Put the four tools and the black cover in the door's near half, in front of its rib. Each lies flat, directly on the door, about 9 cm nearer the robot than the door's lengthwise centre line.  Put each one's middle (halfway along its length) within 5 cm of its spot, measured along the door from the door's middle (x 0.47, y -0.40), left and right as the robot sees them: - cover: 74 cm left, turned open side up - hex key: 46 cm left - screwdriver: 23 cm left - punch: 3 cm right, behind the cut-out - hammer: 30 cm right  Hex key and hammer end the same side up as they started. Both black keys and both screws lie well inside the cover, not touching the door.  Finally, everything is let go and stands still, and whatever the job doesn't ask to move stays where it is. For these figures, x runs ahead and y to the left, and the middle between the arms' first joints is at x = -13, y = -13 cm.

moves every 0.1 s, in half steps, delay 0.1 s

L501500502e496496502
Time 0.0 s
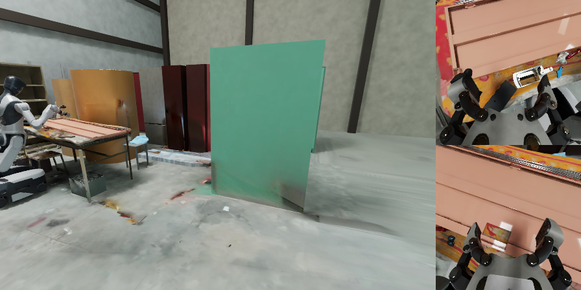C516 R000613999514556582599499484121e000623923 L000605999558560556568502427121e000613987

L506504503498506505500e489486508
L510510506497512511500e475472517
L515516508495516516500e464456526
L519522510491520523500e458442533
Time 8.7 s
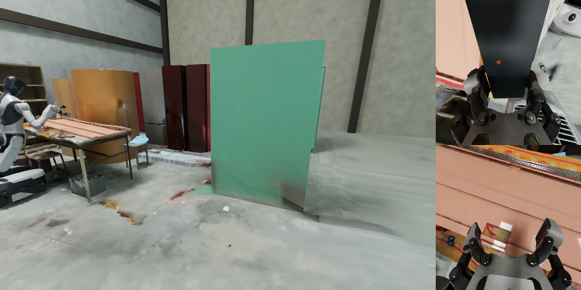C516 R000613999514556582599499484121e000623923 L000626999512599512481514403078e000521999

L566490502503524492490
L569488502503522492490e516496519
L571488502502524490490e525488523
L565488504503524492490
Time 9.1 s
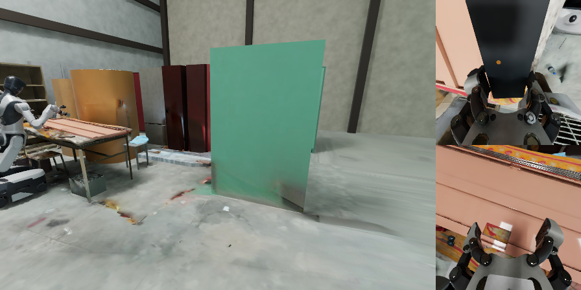C516 R000613999514556582599499484121e000623923 L000623999520597511466517408078e000521999

L563490503503522494490
L565488504503524494490
L562490502501522493490e533486524
L552490505501518493490e540478520
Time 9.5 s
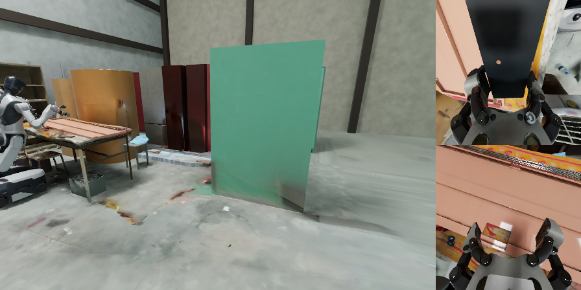C516 R000613999514556582599499484121e000623923 L000621999526596509452521415078e000520999

L536492504501514497490
L522496502501508497490
L519496501501506497490
L522496502501506497490e528482506
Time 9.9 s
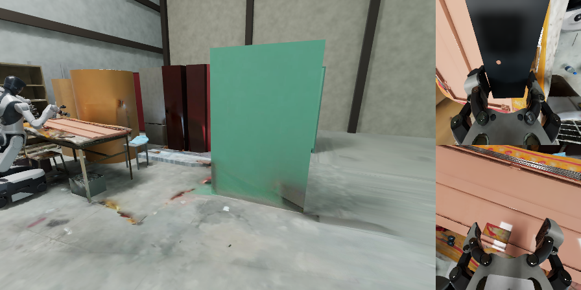C516 R000613999514556582599499484121e000623923 L000620999530595507445523420078e000518999

L522496502501508497490e532478506
L512498501
L510498502502504499490
L513496502
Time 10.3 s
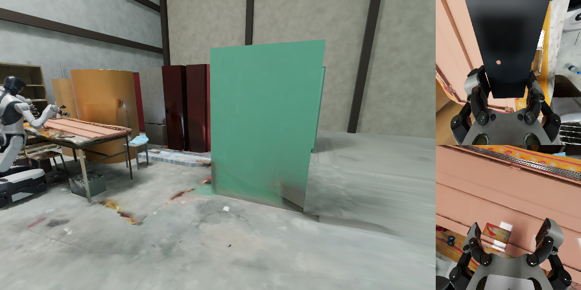C516 R000613999514556582599499484121e000623923 L000619999531595506442524422078e000515999

L512496501501504497490e520488503
L512496501e524486503
L508498503500504500490
L505500502
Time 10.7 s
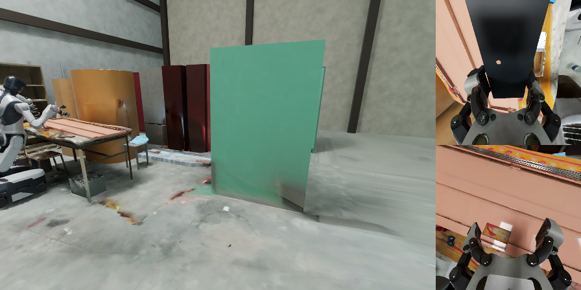C516 R000613999514556582599499484121e000623923 L000618999532594506440526424078e000514999

hold
hold
hold
R497498504e501500502
R487496514503496501500e501500506
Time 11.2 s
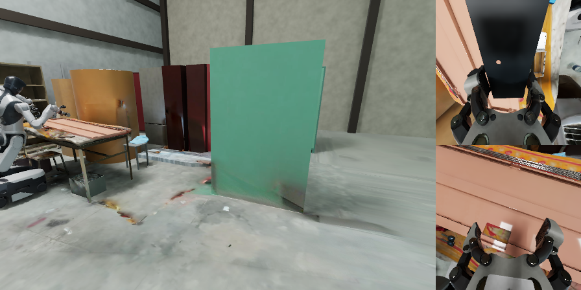C516 R000612999514556582599499484121e000623924 L000619999533594506439525425078e000514999

R473490530506492499500e502500512
R458486545509488500500e506500520
R444480556512486501500e507498526
R429476566516482501500e507498530
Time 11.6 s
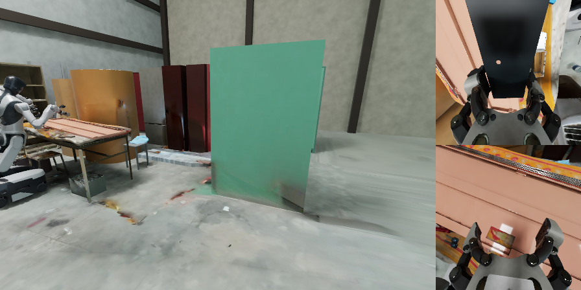C516 R000610999509552585600499490121e000623926 L000618999533594506439526425078e000514999

R414472574518478500500e510496536
R401470574518476500500e511494542
R388464574518474500500e512492545
R375464572518472500500e512488550
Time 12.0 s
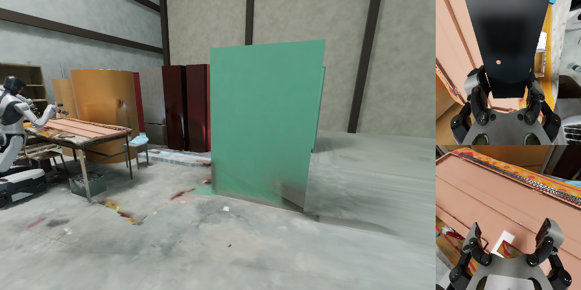C516 R000604999495541591600499506121e000622933 L000618999533594506439526425078e000514999

R366462567520472499500e513486552
R359464558520470499500e513482552
R351468548520468499500e513480552
R349472538519468497500e513476552
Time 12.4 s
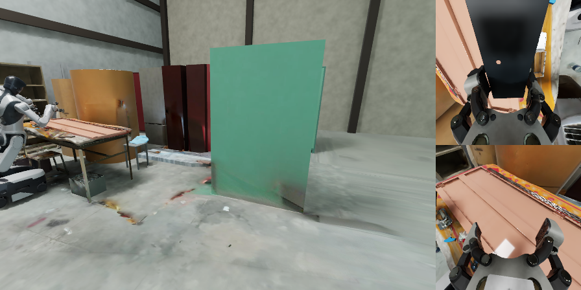C516 R000596999476527593597497526121e000619943 L000618999533594506439526425078e000514999

R347480526519470497500e513474552
R350486515516470496500e512470550
R355498503513470495500e512468550
R364504494513470495500e512464545
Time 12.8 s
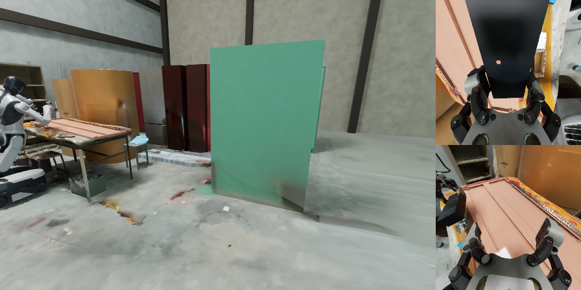C516 R000593999457516589589491545121e000614953 L000618999533594506439526425078e000514999

R375516484512472494500e512464541
R387524478511474492500e511462539
R398530472510476493500e510462537
R412536469507478492500e509462534
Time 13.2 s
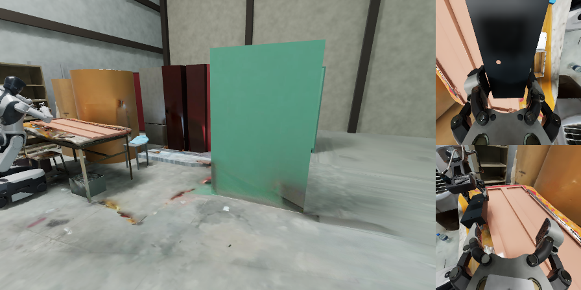C516 R000596999441510580578483560121e000607961 L000618999533594506439526425078e000514999

R424540467507480492500e509462531
R439542469505482493500e509462527
R452544469504484491500e508464523
R465542471503486492500e507468519
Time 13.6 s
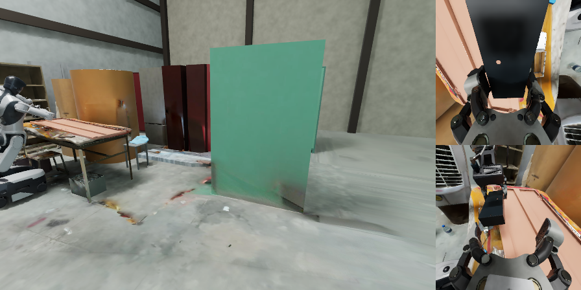C516 R000603999431509572568477569121e000599966 L000618999533594506439526425078e000514999

R473538474503488494500e506472515
R480534479502490495500e505476513
R486530482502492495500e504480512
R492520489503496496500e502484508
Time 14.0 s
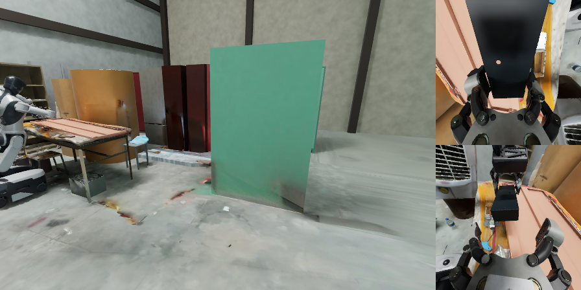C516 R000611999426511566562473574121e000594969 L000618999533594506439526425078e000514999

R496512493e500490504
R498504496e501496502
hold
hold
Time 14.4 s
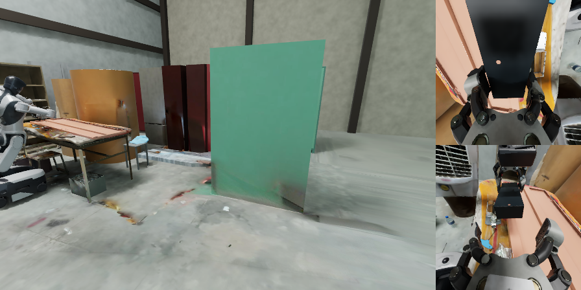C516 R000613999425511565561472574121e000593970 L000618999533594506439526425078e000514999

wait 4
R482504514500500500484
R470508525500500500484
R467508524500498500490
R482508514
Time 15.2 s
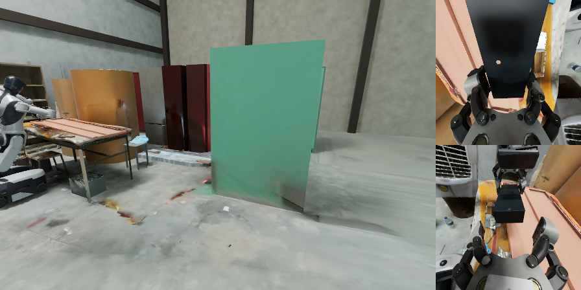C516 R000613999425511565560471574107e000593974 L000618999533594506439526425078e000514999

R486508512
R484508513
R483506511
R487504509
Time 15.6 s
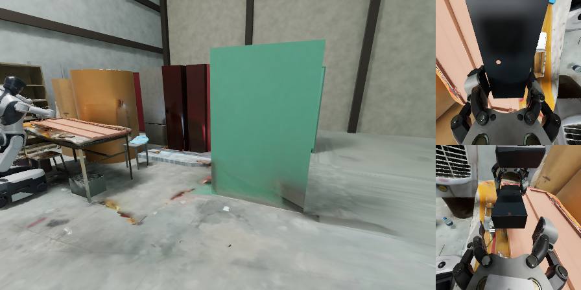C516 R000614999425511565560471575106e000594977 L000618999533594506439526425078e000514999

R489504510
R489506510
R491506509
R490504507501502502500
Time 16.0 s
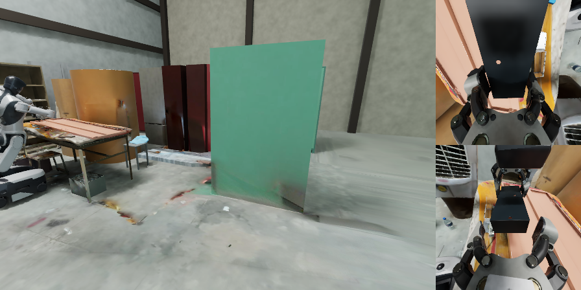C516 R000615999424511565560471575106e000595979 L000618999533594506439526425078e000514999

R494504505
R496504502500500500460
R498502501500500500460
R498502501498500501460
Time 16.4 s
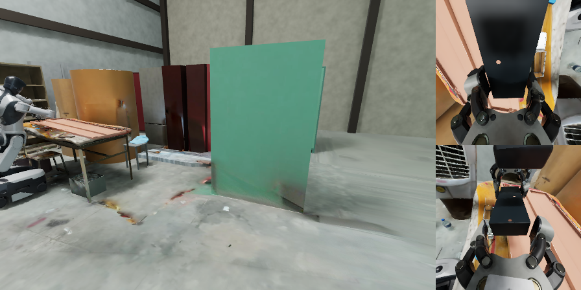C516 R000615999425510565561471574086e000596980 L000618999533594506439526425078e000514999

R500502500498500501460
R500502500498500501460
R500502500498500501460
hold
